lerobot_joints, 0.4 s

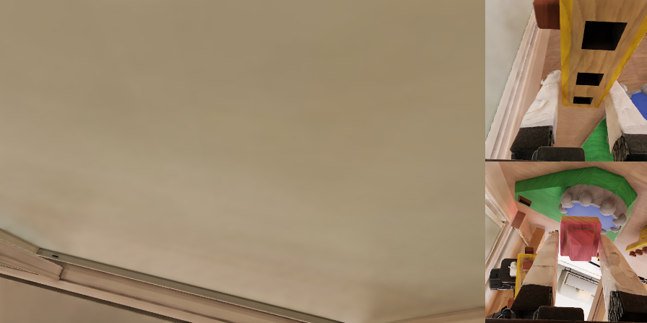R joints 32 117 -35 -72 11 87, 226 -58 136, 16 66 -73, -93 -14 -34, 30. L joints -12 118 -50 -65 -64 83, 271 82 166, 3 -98 -22, -95 4 -32, 31. Camera 521 97 952, -45 -9 -89, -19 98 0
{"right_j1.pos": 31.9, "right_j2.pos": 117.2, "right_j3.pos": -35.0, "right_j4.pos": -72.1, "right_j5.pos": 10.9, "right_j6.pos": 87.1, "right_grip.pos": 30, "left_j1.pos": -12.4, "left_j2.pos": 117.7, "left_j3.pos": -49.6, "left_j4.pos": -65.1, "left_j5.pos": -64.1, "left_j6.pos": 82.6, "left_grip.pos": 31}

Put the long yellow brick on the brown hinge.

{"right_j1.pos": 35.1, "right_j2.pos": 121.9, "right_j3.pos": -33.2, "right_j4.pos": -70.3, "right_j5.pos": -15.4, "right_j6.pos": 81.1, "right_grip.pos": 0, "left_j1.pos": -12.4, "left_j2.pos": 117.7, "left_j3.pos": -49.6, "left_j4.pos": -65.1, "left_j5.pos": -64.1, "left_j6.pos": 82.6, "left_grip.pos": 0}
